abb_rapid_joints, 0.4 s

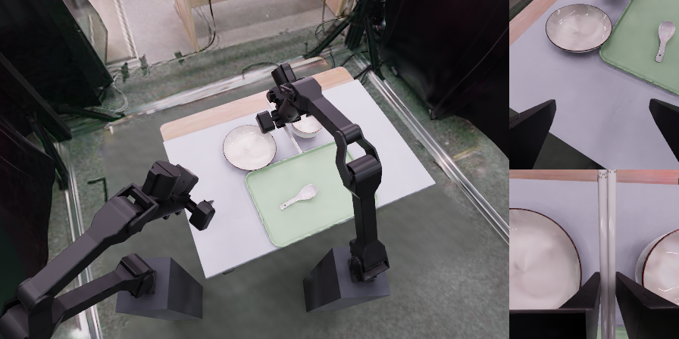R joints 22 125 112 -57 1 1, 465 -118 122, 32 12 -94, 37 -93 0, 9. L joints -42 49 46 -44 0 0, 190 136 197, 50 -46 -73, -67 -74 1, 86. Camera -145 6 939, 47 -3 -88, -6 -100 0
T_ROB_R: MoveAbsJ [22.3,124.6,111.6,-57.0,0.5,1.0], vmax, fine, tool0;
T_ROB_R: g_MoveTo 9.4;
T_ROB_L: MoveAbsJ [-42.5,49.0,46.3,-44.4,0.2,-0.2], vmax, fine, tool0;
T_ROB_L: g_MoveTo 85.6;

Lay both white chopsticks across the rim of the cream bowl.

T_ROB_R: MoveAbsJ [11.8,126.3,114.8,-58.7,-2.9,-8.4], vmax, fine, tool0;
T_ROB_R: g_MoveTo 0.0;
T_ROB_L: g_MoveTo 85.8;
